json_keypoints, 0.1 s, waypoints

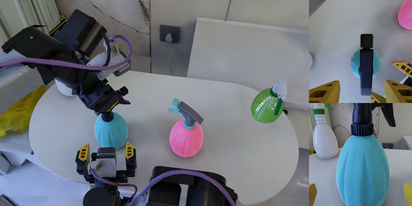R 216 121 79, 99 11 -1, 11 -99 -1, 93. L 288 123 225, 30 -26 -92, -73 -68 -5, 45. Camera -107 -22 819, 53 3 -85, 6 -100 0
{"right": {"points": [97.2, 107.9, 80.2, 210.1, 177.5, 79.6, 222.8, 65.3, 78.0]}, "left": {"points": [252.1, 153.8, 335.4, 264.1, 101.0, 223.5, 311.6, 145.2, 226.5]}}

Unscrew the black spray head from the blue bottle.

{"right": {"points": [96.4, 112.8, 77.6, 208.9, 183.0, 75.2, 222.2, 70.8, 76.4]}, "left": {"points": [248.0, 152.0, 319.2, 258.9, 99.1, 207.3, 306.5, 142.8, 210.0]}}
